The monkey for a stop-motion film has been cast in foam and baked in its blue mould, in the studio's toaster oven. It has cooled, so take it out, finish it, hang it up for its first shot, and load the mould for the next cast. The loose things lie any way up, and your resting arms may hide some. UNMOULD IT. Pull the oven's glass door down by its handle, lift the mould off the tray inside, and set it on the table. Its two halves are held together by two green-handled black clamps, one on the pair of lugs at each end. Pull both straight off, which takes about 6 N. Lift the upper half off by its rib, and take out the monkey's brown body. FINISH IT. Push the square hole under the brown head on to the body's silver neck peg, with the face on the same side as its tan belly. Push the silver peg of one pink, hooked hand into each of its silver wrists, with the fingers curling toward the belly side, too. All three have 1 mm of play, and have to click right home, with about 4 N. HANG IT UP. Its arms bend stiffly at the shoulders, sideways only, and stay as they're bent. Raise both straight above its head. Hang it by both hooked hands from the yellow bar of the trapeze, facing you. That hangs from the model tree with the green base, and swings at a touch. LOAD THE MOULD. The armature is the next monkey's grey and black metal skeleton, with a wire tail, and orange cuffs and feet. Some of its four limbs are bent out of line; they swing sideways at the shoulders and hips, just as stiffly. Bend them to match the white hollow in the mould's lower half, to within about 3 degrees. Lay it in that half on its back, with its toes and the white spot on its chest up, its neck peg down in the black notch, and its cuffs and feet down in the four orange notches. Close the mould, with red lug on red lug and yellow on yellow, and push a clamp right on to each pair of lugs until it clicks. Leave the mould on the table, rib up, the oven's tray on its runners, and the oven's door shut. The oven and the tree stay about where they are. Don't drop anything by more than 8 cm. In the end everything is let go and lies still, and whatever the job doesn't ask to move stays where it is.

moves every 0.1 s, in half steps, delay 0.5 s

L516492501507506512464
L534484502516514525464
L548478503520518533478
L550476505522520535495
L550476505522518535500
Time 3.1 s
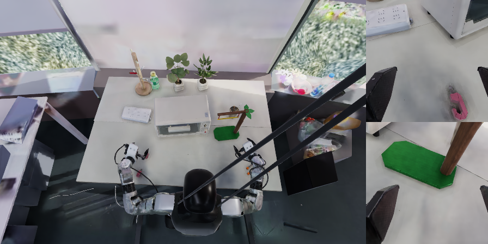C562 R581765359469539587588478542082e581751277 L439762353528547584593509464082e440748274

L548476503522518535500
L550476503522518535500
L550478503522518537500
L550476503522520537500
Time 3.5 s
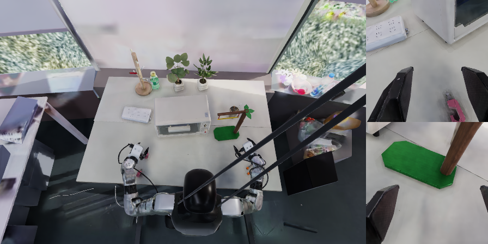C562 R581765359469539587588478542082e581751277 L444759354528544585587525458048e440748272

L548478503522520537500
L548478503522518537500
L548478503522518537500
L550476503522518535500
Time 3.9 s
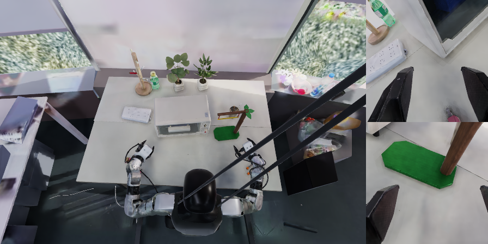C562 R581765359469539587588478542082e581751277 L452755354529539587577545454047e440748271

L548476503522518535500
L548476503522518535500
L548476503522518535500
L532486502515512523500
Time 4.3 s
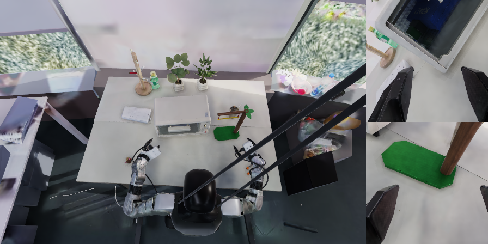C562 R581765359469539587588478542082e581751277 L462751355532534589557568454047e439746272

L528488502513510521500
L526488504513510521500
L528484504513510521500
L514492503509506514500
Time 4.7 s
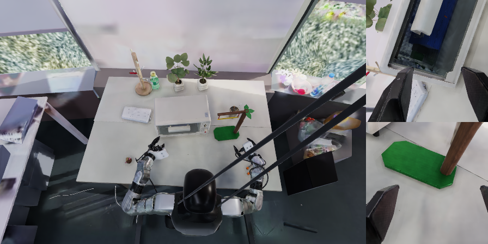C562 R581765359469539587588478542082e581751277 L469748355535530589538582457047e438744274

L512492501509504512500
L512492503509504512500
L514490503509504512500
L512490503509504512500
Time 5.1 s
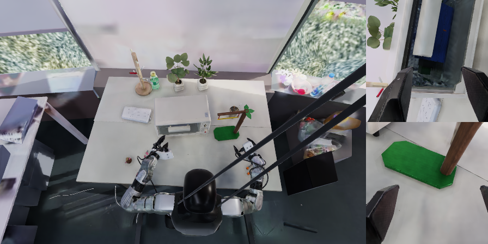C562 R581765359469539587588478542082e581751277 L476745355539527588520591463047e437742277

L512490503509504512500
L512490503509504512500
L506494504506502508500
L500496504
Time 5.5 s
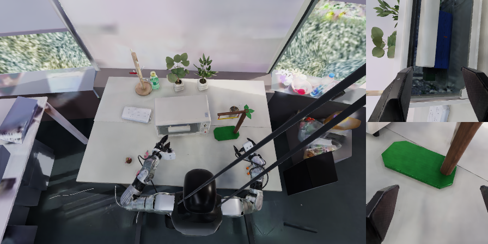C562 R581765359469539587588478542082e581751277 L479743355541526587512594467047e436741279

L498496504
L496496504
L496496504
L496496504
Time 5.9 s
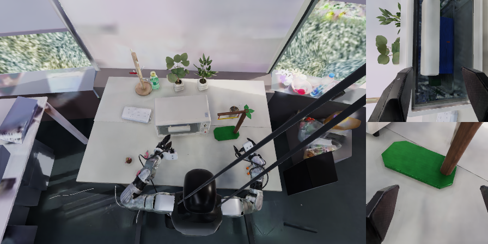C562 R581765359469539587588478542082e581751277 L482742355542525587505595470047e436740281

L496496504
L496498502
hold
hold
hold
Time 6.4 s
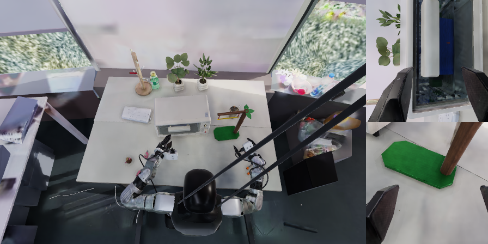C562 R581765359469539587588478542082e581751277 L482742356542525587504596471047e436740281

L511504521500500500495
L525510543500500500495
L533520554
L533532554494498502500
L527530542494498502500
L520524531494500502500
L513520523
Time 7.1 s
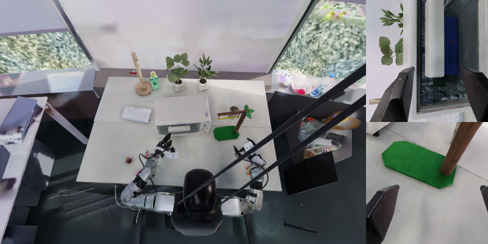C562 R581765359469539587588478542082e581751277 L482741357542524588503596472045e436740282

L515512523
L513506513498502500495
L508502506500502500495
L508498500500502500492
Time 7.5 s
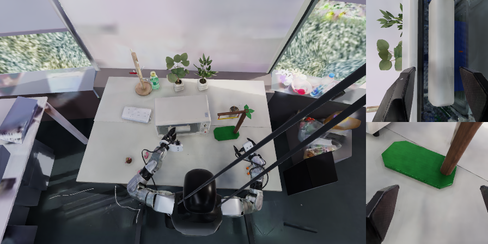C562 R581765359469539587588478542082e581751277 L488744367541523588504596473043e442742293

L508496500500502500492
L508496500502502498492
L508498498500502498492
L508500498500502500492
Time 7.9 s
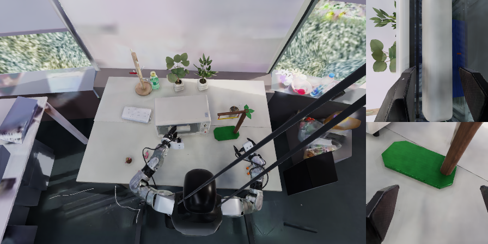C562 R581765359469539587588478542082e581751277 L489746371541526588503596471040e444743296

L508502498498502500492
L506502498498502500495
L506502498498502500495
L506502498500502500506
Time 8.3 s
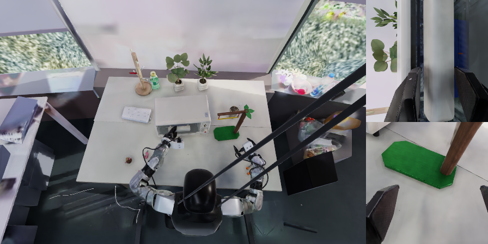C562 R581765359469539587588478542082e581751277 L489745371540525588503596472030e444743296

L506500498
L506500498
L506502498
L505504490504502500500
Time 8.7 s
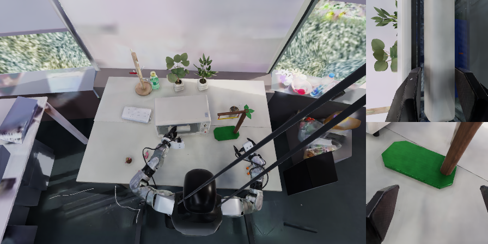C562 R581765359469539587588478542082e581751277 L489745371540525588503596472030e444743296

L507504480510502499500
L508510465520502501500
L507514455524502503500
L509518449530502504500
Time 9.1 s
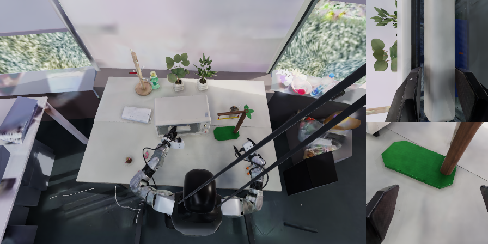C562 R581765359469539587588478542082e581751277 L489745371540525588503596472030e444743296

L509522449530502504500
L509528449532502504500
L509534449532504506500
L507536455528504506500
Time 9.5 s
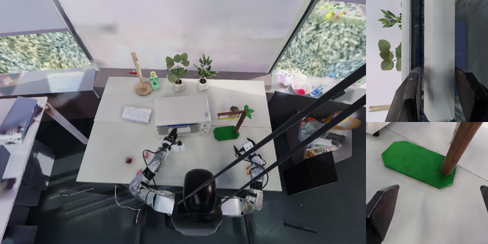C562 R581765359469539587588478542082e581751277 L490746369539519590503597478030e443745294

L508540459526504506500
L506536468518502505500
L506532474512502505500
L505526482502504504514
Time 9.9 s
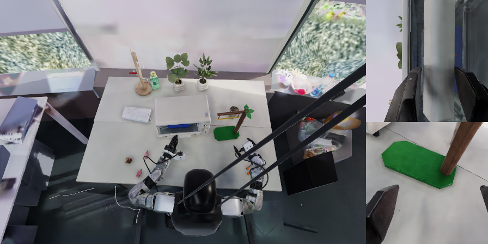C562 R581765359469539587588478542082e581751277 L491750360539499592502600500031e443749284

L505520488498504504514
L498512494498500502509
L490502499
L490502499
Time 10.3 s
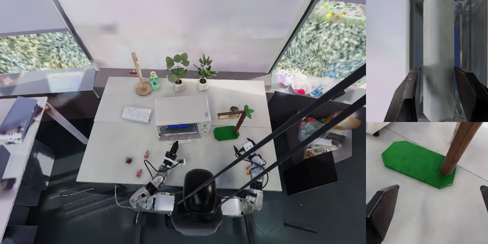C562 R581765359469539587588478542082e581751277 L491754355539485591500599517031e444752278

L490502499
L494500500
L496500500
L487500479
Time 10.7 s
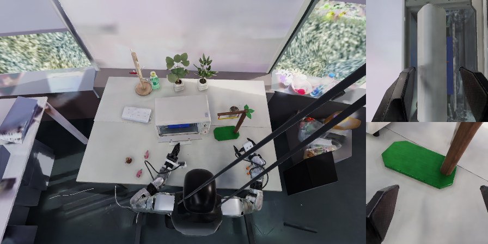C562 R581765359469539587588478542082e581751277 L493756353543486589500599516043e444753277

L479500457
L475492445
L477484445504498498500
L486462469492488496495
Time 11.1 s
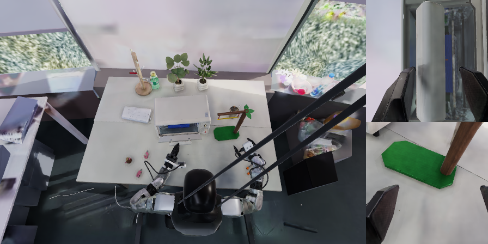C562 R581765359469539587588478542082e581751277 L492757352542486590499599516044e444753277

L496440492482478497495
L502426508476472495492
L503428510472468496492
L501446522472474496492
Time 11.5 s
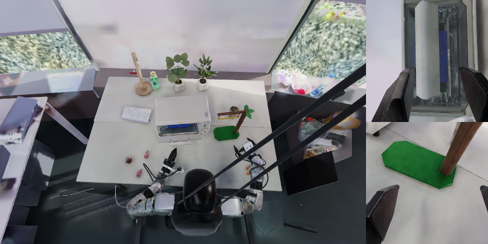C562 R581765359469539587588478542082e581751277 L488758345541488590498599514044e441750271

L496462534472478496492
L491492551474488498492
L491506559478494499492
L491536545472498500492
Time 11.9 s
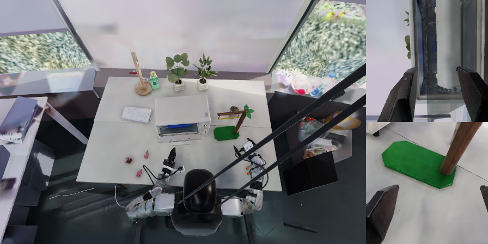C562 R581765359469539587588478542082e581751277 L488748344529497596498600503036e442750270

L496548526468500498492
L500556494474500498492e509514483
L502562474480500499493e510520459
L502560464488500501494
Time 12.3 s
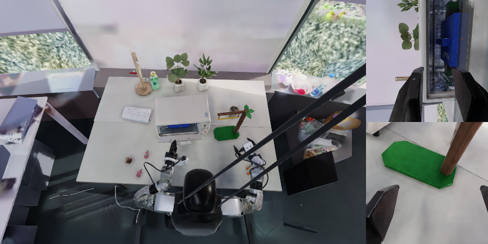C562 R581765359469539587588478542082e581751277 L488740351519509598501600491025e448755283

L504538470500500502495
L509526475504502500495
L509514485
L509514487
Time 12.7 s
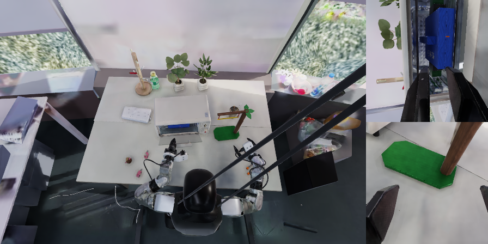C562 R581765359469539587588478542082e581751277 L487748354518524595503597476013e448754285

L507514490
L505518490
L506516492
L507518490
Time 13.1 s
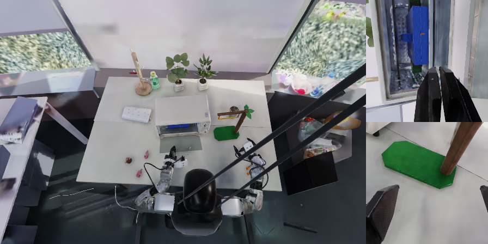C562 R581765359469539587588478542082e581751277 L487756349517527595502596472000e449757277

L507518490
L507518490
L508512494e511508483
L508508496e509508487
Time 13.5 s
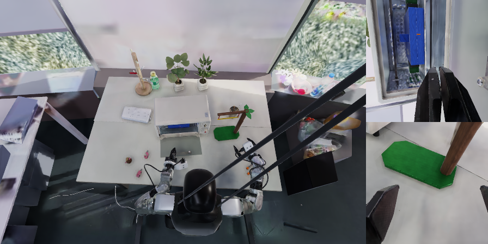C562 R581765359469539587588478542082e581751277 L487758347517526595502596473000e449757274

hold
hold
hold
hold
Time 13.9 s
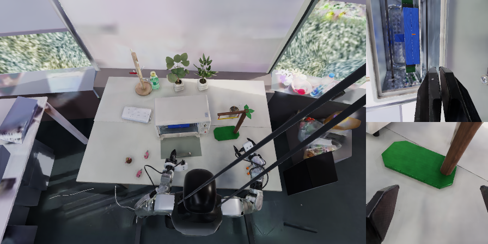C562 R581765359469539587588478542082e581751277 L487761346517526595502596473000e449757272

R473504488498496502460 L497494480498502498540
R444510475496492504460 L490486465498502496540
R428512468494490506460 L487476457502504496528
R422510467496490508460 L485478481503508486508
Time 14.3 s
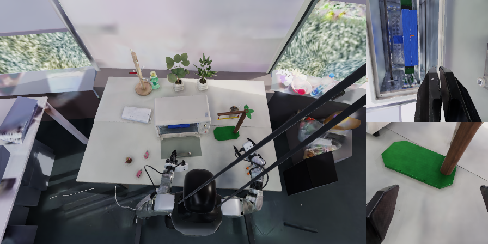C562 R581765359469539587588478542082e581751276 L488761346518526595503596473000e450758270

R422510467496490508465 L482484503505512476500
R420510467494488508483 L479492515502514470500
R420510467494488506500 L477496519500512468500
R420512465494488506500 L475494522500512468500e487482489
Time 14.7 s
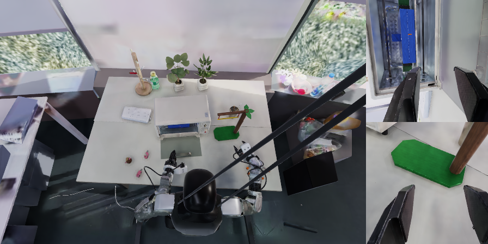C562 R575767357466540585587479544042e580752274 L486761341518527594502596472035e448756267

R422514465494490508500 L475494522500512468500e492488494
R422514465494490508500 L471494522502512470500
R420516463492488506500 L471494522502514470500
R420516463492488506500 L469494522502512470500
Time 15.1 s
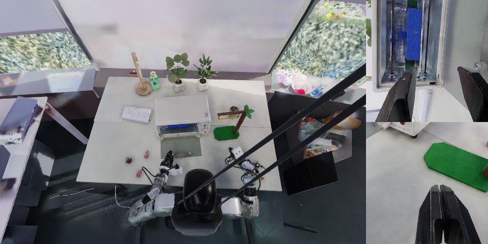C562 R562769351459540582585484550000e577755269 L482759341527523593512596473040e442750264

R420516461492488506500 L471490524502512468500
R420518461494488506500 L471490524502510468500
R420516461494488506500 L471490524500508468500
R418516461494488506500 L477488523498504468500
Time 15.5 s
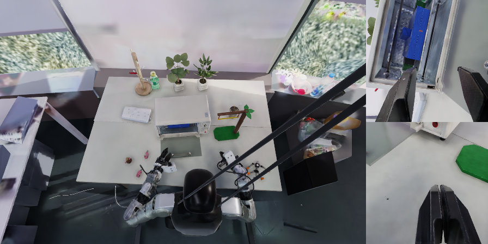C562 R551770346454541579583489555000e574757266 L479759344536518591524593472040e440747263

R417516459492488506500 L483488523498500466500
R417518459492488506500 L489490523496496466500
R444512471494492504500 L500488526492488464500
R471506482496496502500 L512486529490482463500
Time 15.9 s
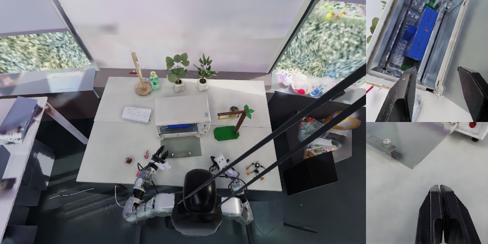C562 R536773339446541573579494561000e570759264 L474759348547510588538587470040e439747266

R487504491 L520484531488476461500
R490502493 L524482531488472461500
R490502493 L524484531486472463500
R492502492 L526486529484472465500
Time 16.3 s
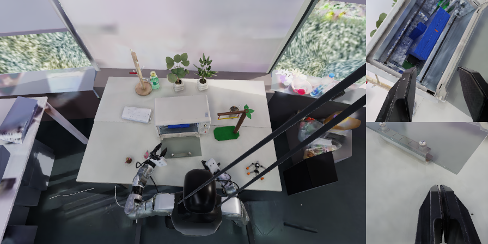C562 R523775333441541569575498566000e566761263 L472758352548502588553579469040e441749270

R494502494 L528488528484474465500
R496500496 L530490526484474465500
L532492526484474465500
L531494524484474465500
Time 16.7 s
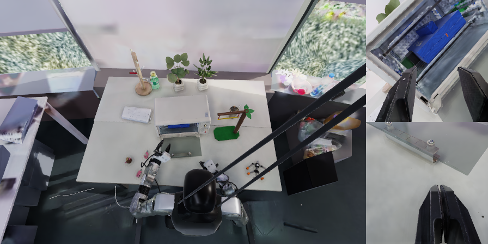C562 R521775333440542568575499566000e566762262 L476756357535499594573563473040e445754272

L531494524484476467500
L533494524484476467500
L525496515489486479500
L523500511491488481500
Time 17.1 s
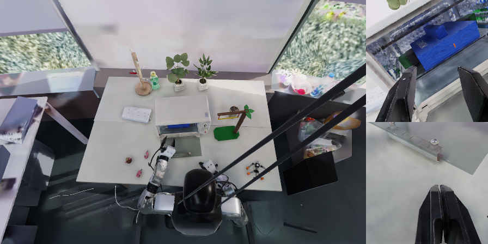C562 R521775332440542568574500567000e565762262 L481753363519501598588544483040e453759277

L523496513491488481500
L529492516493488478500
L519496511493494488500
L516498507495496490500
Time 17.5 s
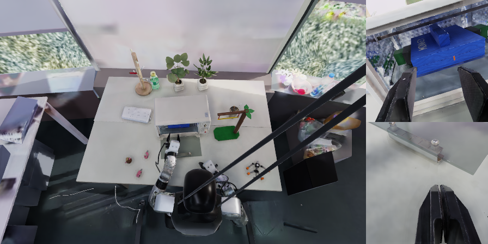C562 R520775332439542568574500567000e565762262 L486751367503507600597524495040e464763284

Re510496503 L519494509495496488500
Re510496503 L525492511495494484500
L525492511495494484500
R498496502 L525492511495494486500
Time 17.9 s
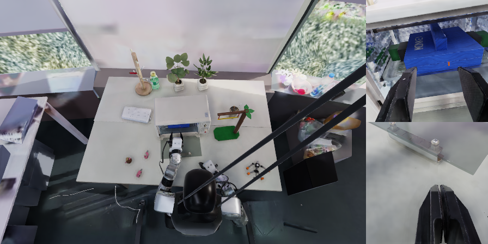C562 R520775332439542568574500567000e565762262 L489751370495512599599513503040e472764288

L520494507497496490500
L518494503
L514494501
L516492501
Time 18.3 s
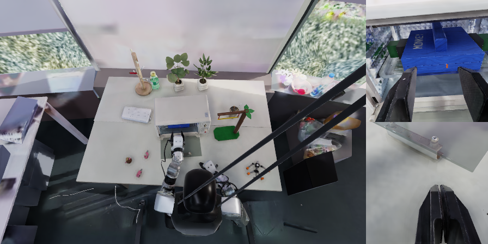C562 R521776331440543568575499566000e566761262 L489751371491515598599508508040e476764290

L516490501502506498500
L518490501502506498500
L516492501
L510494499
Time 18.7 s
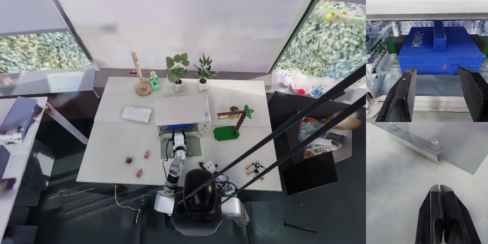C562 R520775332440542568574500567000e566761262 L491751372487518597599502513040e480763292

L506496500
L504498500
hold
hold
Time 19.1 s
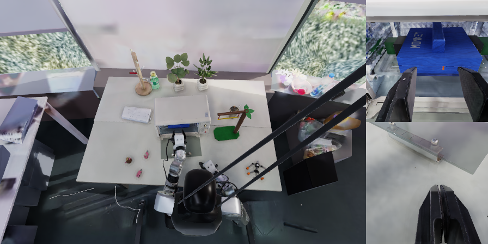C562 R521775332440542568575500567000e567761262 L491750372488518598599502512040e480763292

hold
hold
L499500522
L497502542500502498500
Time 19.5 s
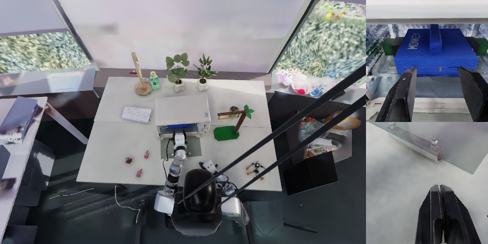C562 R521775332440542568575500567000e567761262 L492750372489518598599501511040e480763293

L493504556500504498500
L487510559
L489508551
L490508541
L490506531
L488504529
L490500527
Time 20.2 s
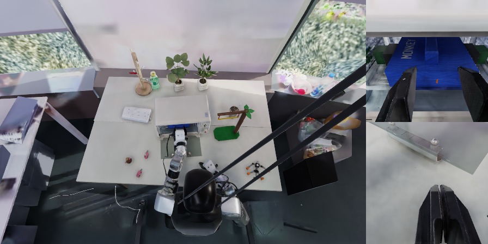C562 R521775332440542568575500567000e567761262 L493749378491517598600500509040e480761296

L490500527
L491500519500500500461
L491498511502500500461
L492496504502500500475
